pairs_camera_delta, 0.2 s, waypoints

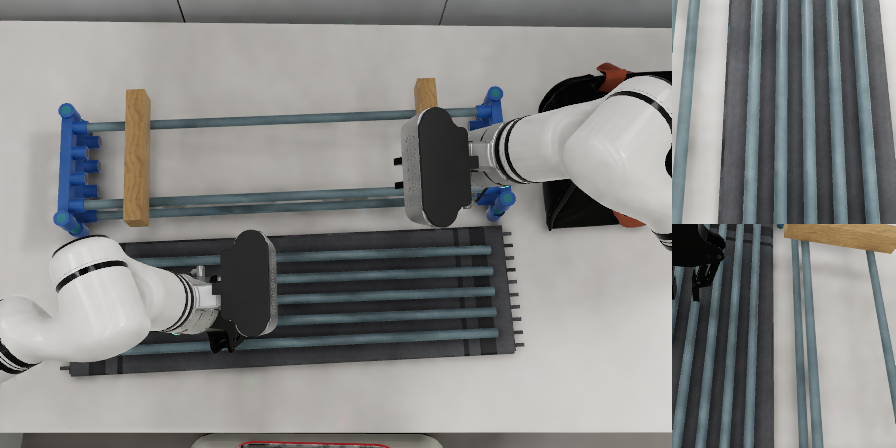R 80 -58 812, -41 3 91, -5 -100 1, 20. L -117 113 872, 22 20 96, 5 98 -21, 21. Camera 981, 2 -25 -97

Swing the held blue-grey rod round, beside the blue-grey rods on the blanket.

R: position x=+0 y=+0 z=+0 rotation rx=+0.0 ry=+0.1 rz=+0.0 grip=-1 | L: position x=-21 y=-9 z=-8 rotation rx=-0.2 ry=-0.6 rz=+0.1 grip=-1
